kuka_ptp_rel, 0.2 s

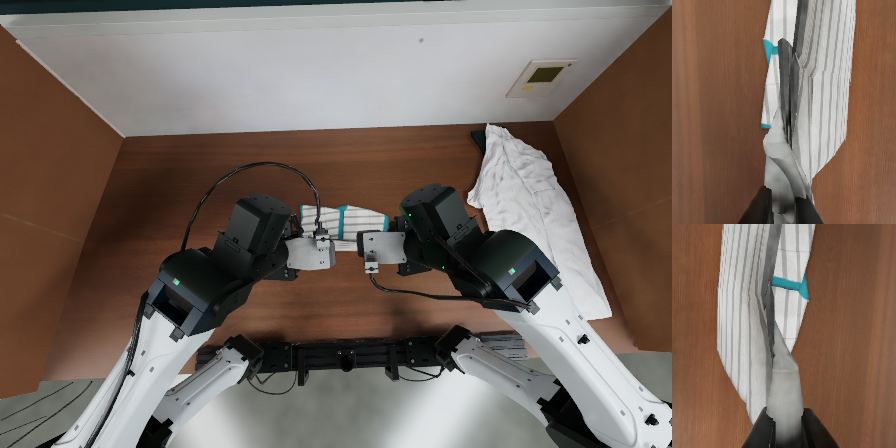R joints 35 68 79 -68 0 -62, 228 -84 298, 44 32 -84, 88 5 48, 11. L joints -36 66 78 -68 -2 59, 229 98 305, 48 -31 -82, -86 -3 -50, 12. Camera 62 26 804, 37 -1 -93, -4 -100 -1

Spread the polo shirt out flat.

R: PTP_REL {A1 2.99, A2 -3.37, A3 -6.12, A4 0.88, A5 0.47, A6 3.30}
R: GRIP(0.0)
L: PTP_REL {A1 -3.10, A2 -3.07, A3 -5.60, A4 0.55, A5 -0.49, A6 -3.40}
L: GRIP(0.0)
